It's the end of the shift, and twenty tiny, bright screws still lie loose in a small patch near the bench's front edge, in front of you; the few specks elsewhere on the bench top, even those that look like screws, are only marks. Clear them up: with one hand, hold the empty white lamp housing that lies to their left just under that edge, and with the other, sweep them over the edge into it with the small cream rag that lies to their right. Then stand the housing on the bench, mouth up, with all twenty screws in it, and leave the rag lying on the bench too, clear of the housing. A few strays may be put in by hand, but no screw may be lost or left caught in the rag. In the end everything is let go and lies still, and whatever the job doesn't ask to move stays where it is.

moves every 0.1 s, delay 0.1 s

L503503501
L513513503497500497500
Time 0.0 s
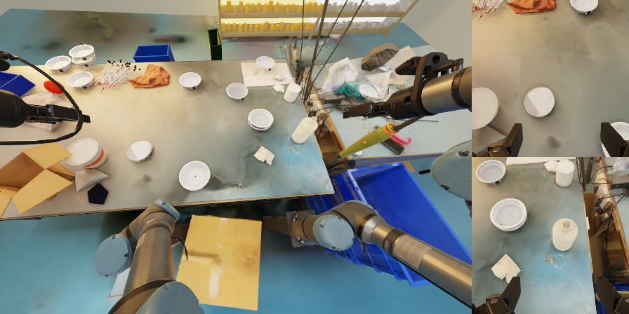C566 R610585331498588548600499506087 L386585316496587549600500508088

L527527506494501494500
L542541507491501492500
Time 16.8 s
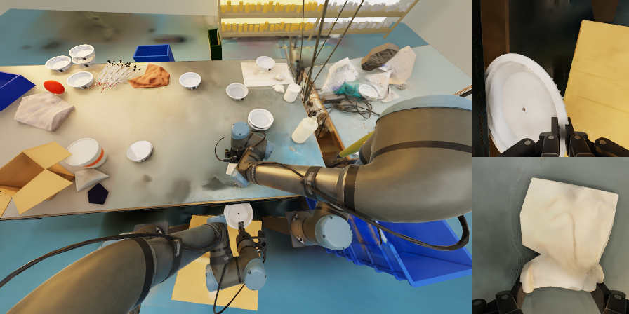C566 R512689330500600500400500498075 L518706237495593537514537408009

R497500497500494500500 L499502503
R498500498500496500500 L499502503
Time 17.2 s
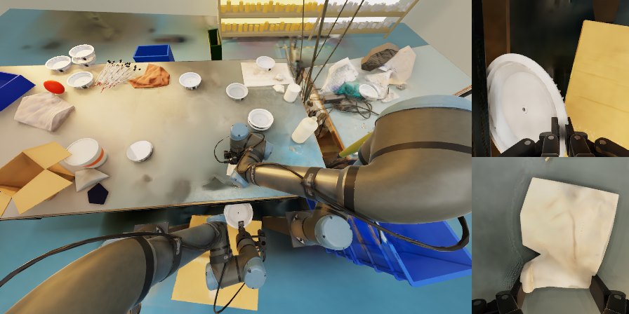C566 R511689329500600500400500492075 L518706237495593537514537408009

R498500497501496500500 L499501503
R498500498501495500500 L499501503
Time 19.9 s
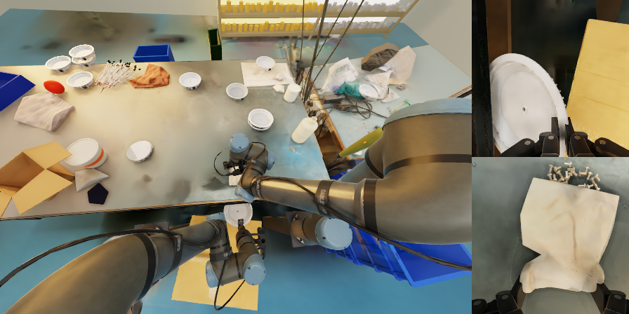C566 R511689315500600500404500473075 L518706239495593537514537408009

R501500485
R502499485
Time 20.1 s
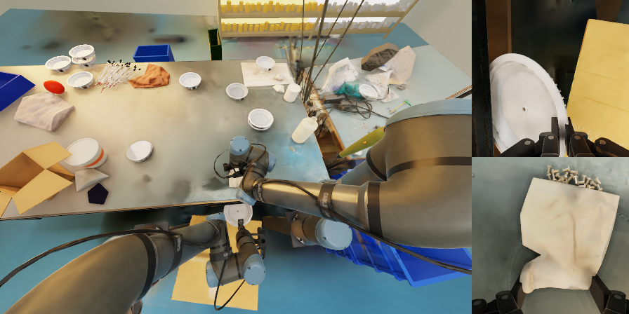C566 R511689312500600500404500473075 L518706239495593537514537408009

R502499485
R502499485
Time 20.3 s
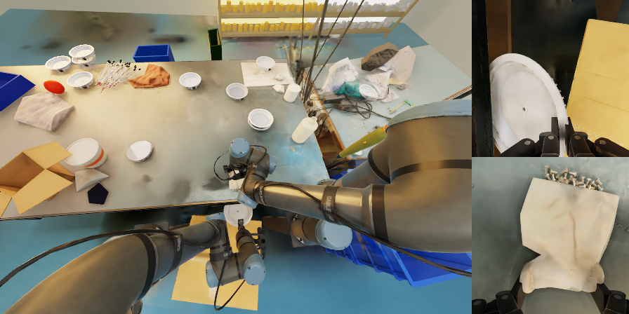C566 R511689309500600500404500473075 L518706239495593537514537408009

R501500485
R501500485
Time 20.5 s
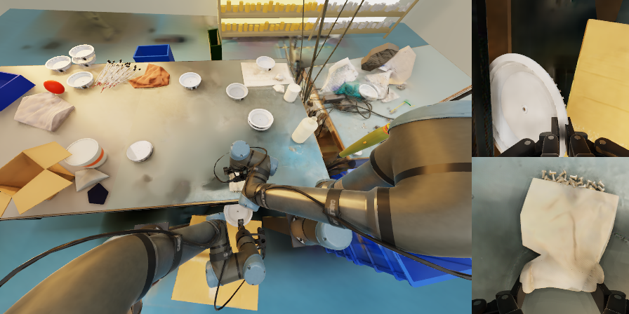C566 R511689307500600500404500473075 L518706239495593537514537408009

R501500485
R502499486
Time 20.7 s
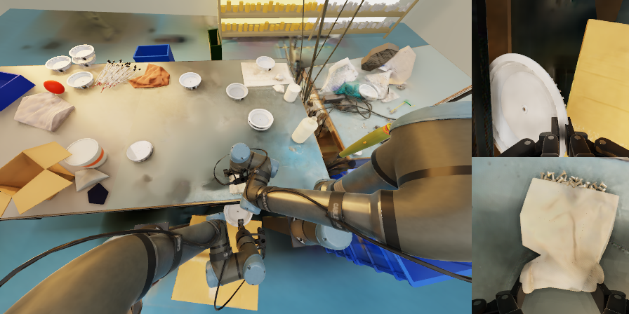C566 R511689304500600500404500473075 L518706239495593537514537408009

R502499485
R501499485
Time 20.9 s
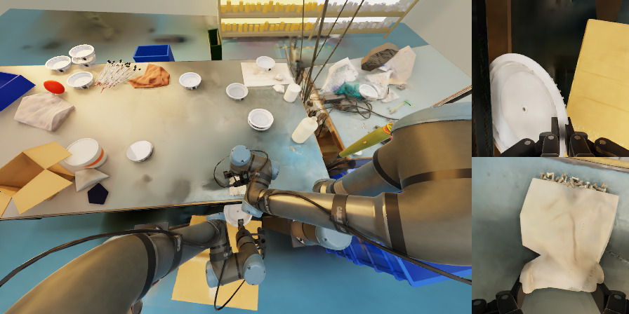C566 R512689302500600500404500473075 L518706239495593537514537408009

R501500485
R501500486
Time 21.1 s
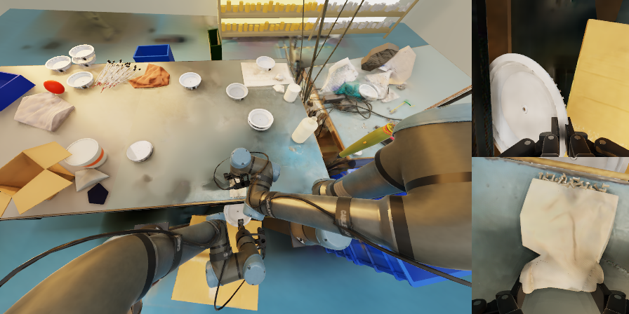C566 R512689299500600500404500473075 L518706239495593537514537408009

R502500485
R502500485
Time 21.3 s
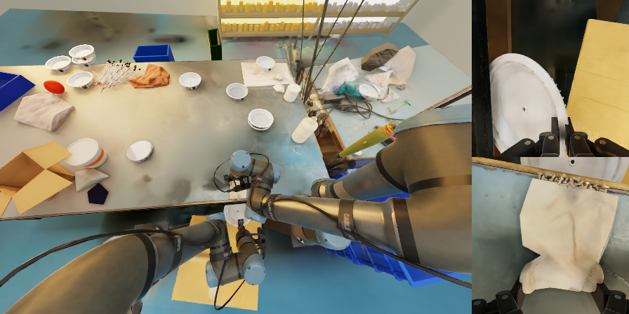C566 R512689296500600500404500473075 L518706239495593537514537408009

R502500485
R501499486
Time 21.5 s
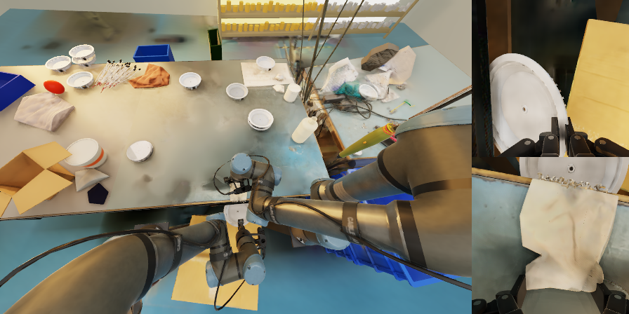C566 R512689294500600500404500473075 L518706239495593537514537408009

R501499485
R502499485
